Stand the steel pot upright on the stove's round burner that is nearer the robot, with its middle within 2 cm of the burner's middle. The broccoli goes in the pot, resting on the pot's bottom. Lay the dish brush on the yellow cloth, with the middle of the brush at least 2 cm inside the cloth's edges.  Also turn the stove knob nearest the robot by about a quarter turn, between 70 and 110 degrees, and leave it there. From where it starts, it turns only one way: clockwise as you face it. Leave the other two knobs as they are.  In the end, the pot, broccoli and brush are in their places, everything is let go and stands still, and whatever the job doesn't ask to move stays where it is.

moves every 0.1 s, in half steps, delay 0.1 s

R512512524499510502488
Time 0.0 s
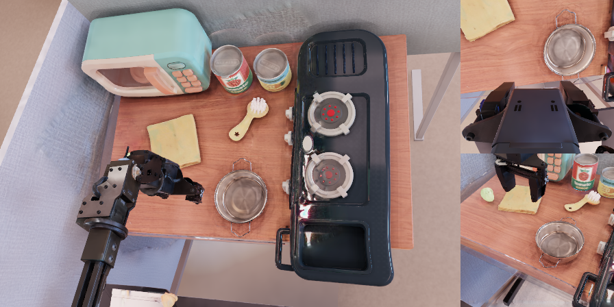C566 R435655287505600503402504521051

R528528548500526504487
R524526538501522503493
R528528537499522502500
R533530552499526504500
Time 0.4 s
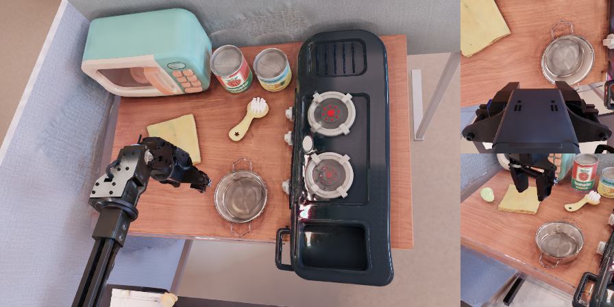C566 R438658293505600502404504528039

R537536558499528504500
R540542557496530505500
R539542559496530505500
R537540552496530505500
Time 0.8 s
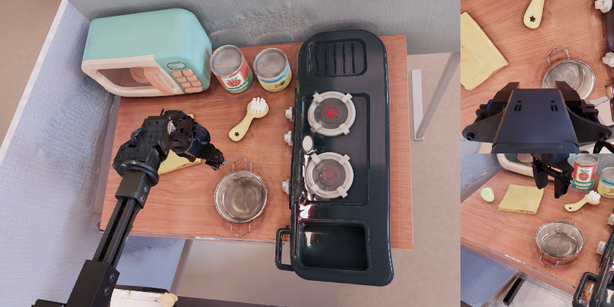C566 R443664304504600501409503542039

R538540550496528505500
R537540552497528503500
R537540547497528503500
R527530530497520503500
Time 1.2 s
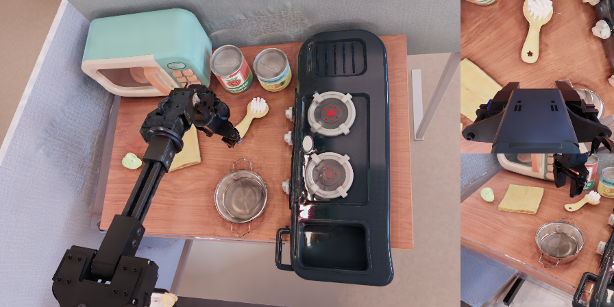C566 R449670316503600501417502555039

R523526522499518504500
R521526522499518504500
R522528520497516503500
R520526515497516503500
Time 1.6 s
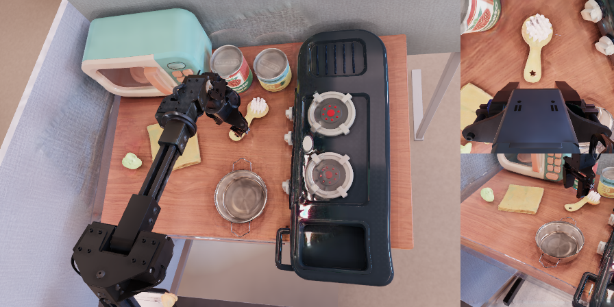C566 R452674321502600500421502562039

R517522511499514502500
R516516509499514502500
R517516507499512504500
R518516509499512504500
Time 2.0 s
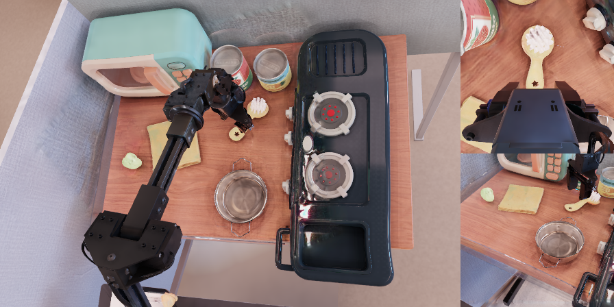C566 R453676324502600499424502565039

R519518507499512502500
R515516506499512502500
R513512501499510502500
R513508499499508502500
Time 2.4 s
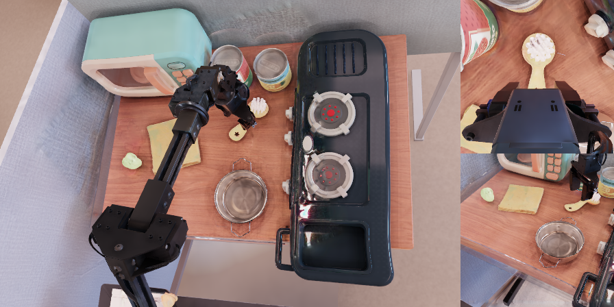C566 R454678326501600499426502567039

R512506498499508502500
R512508496499508502500
R512510496499508502500
R510508497499508502500
R508506497499506502500
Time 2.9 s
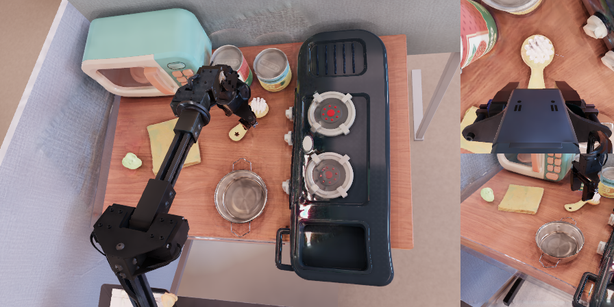C566 R455678326501600499427502569039

R504504500
hold
hold
hold
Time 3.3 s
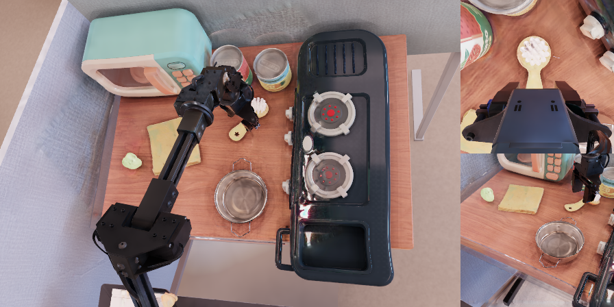C566 R455679326500600498428502570039

hold
R491510505502498501500
R483518510503496499500
R482518508
R488520502
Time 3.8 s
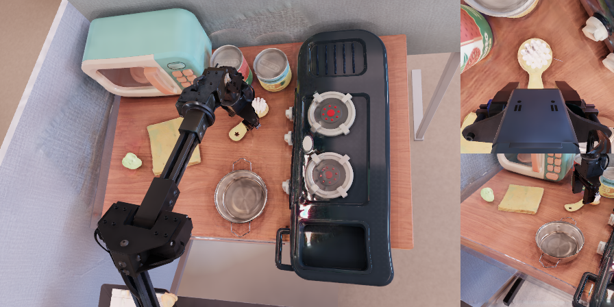C566 R455681326500600499429501571039

R493520501
R496518500
R496516500
R496518499
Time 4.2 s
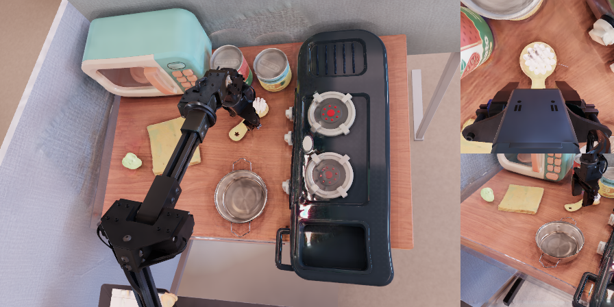C566 R455683327500600500429500570039

R496518499
R494520498
R496514499
R494506498
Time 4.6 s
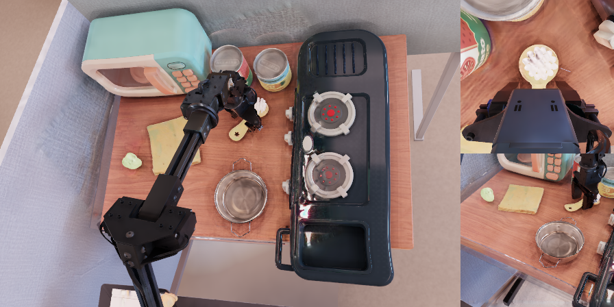C566 R455686327500600500429500570039

R494502498
R496502499
R496502499
R496502499
R496500500
hold
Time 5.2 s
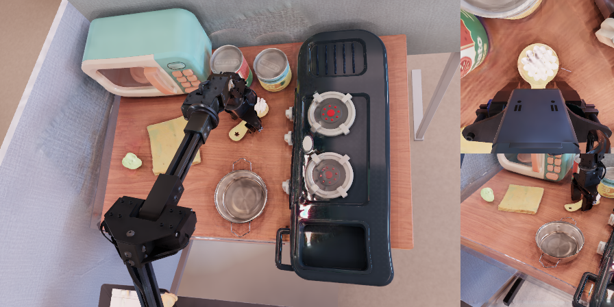C566 R455687327500600500429500570039

hold
hold
hold
hold
R500500500500498500461
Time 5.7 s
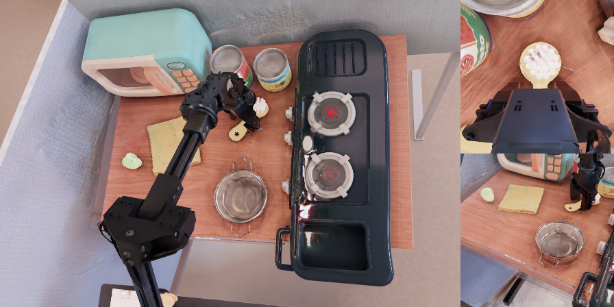C566 R455687327500600500429500570039

R500500500502498501461
R501502498500500500476
R501500498500500500480
R501500498500500500480
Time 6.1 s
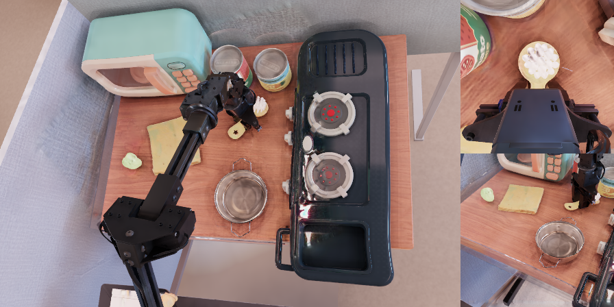C566 R455687327500600500429500570021

R500500500500500500480
R500500500
hold
R501500498
hold
R491474496500492500490
R483452493500486500490
R459454494503472497490
R438468494506462496490
R423482488503462497490
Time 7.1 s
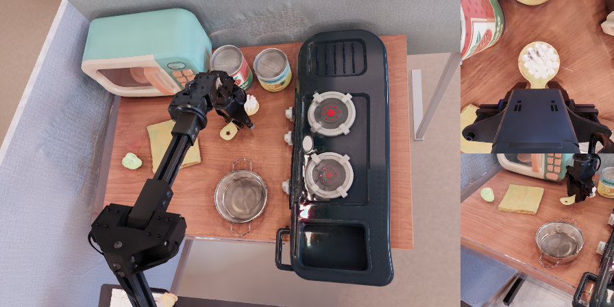C566 R449681326500600500421500561021

R423486488503462499490
R450488495503476499490
R450490495504476500490
R437492490504468500490
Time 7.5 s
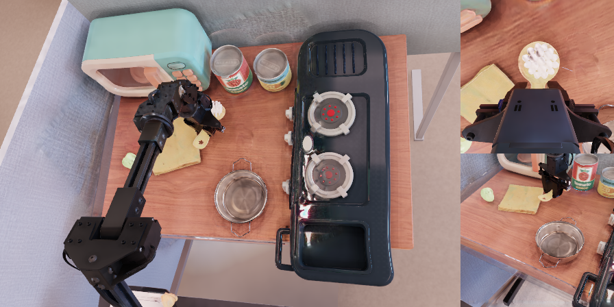C566 R436680323500600500409500542021

R455492493503478499490
R451492493503476499490
R451494493503474499490
R453494494503476499490
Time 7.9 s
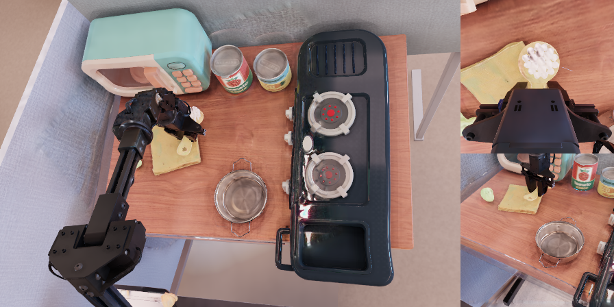C566 R426680321500600500404500526021

R470494499503484499490
R479502498503488499490
R481508499503488499490
R486512498501488498490
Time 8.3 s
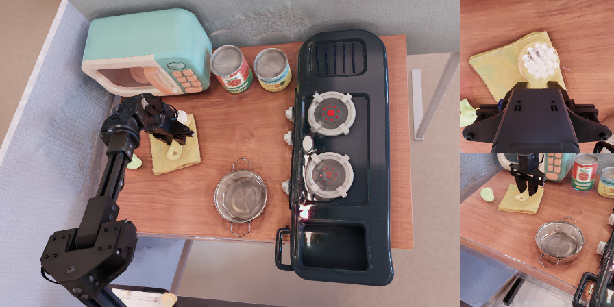C566 R420681319500600500401500517021

R484510498500490500490
R488510497500492500490
R488514497500492500490
R487512499500492500490
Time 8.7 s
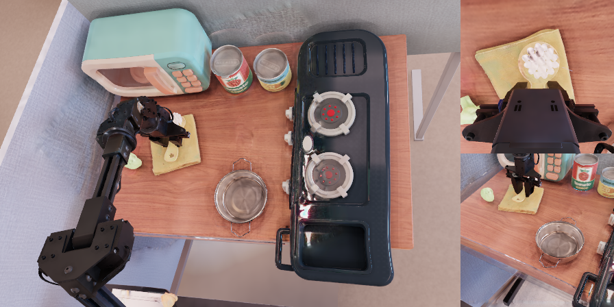C566 R417682319500600501401500511021

R486512497498492499490
R488510497500494500490
R494506500
R496504500
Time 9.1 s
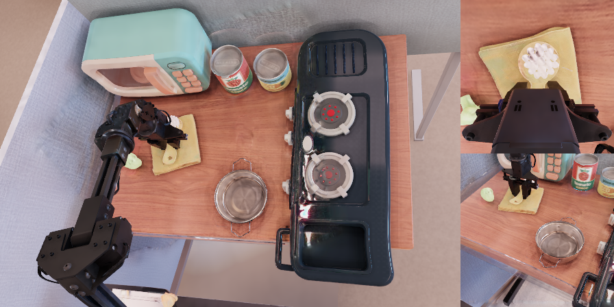C566 R415684318500600501400500508021

hold
hold
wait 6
R500500500500500500516
R500500500500500500516
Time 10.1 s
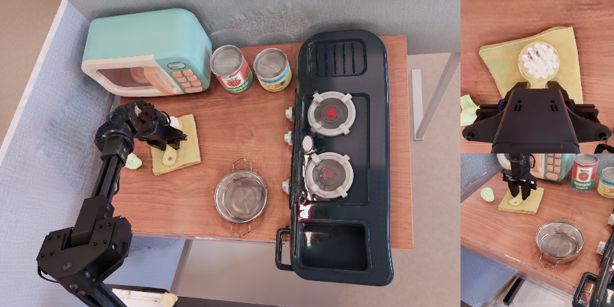C566 R415684318500600501400500507021

R500500500500500500513
hold
hold
hold
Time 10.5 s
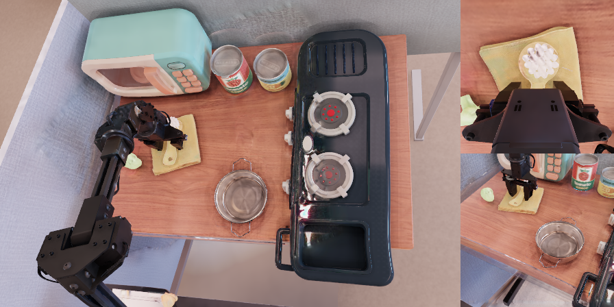C566 R415684318500600501400500507035

hold
R497460501500498500500
R497422503502498501500
R469434492504492501500
R441458485504486500500
R431480474499482497500
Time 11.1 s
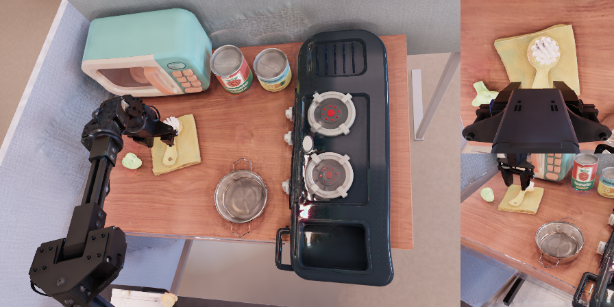C566 R412676317499600501400499503035

R450488480499488497500
R462496487501492498500
R468506489500492500500
R471508491500492500500
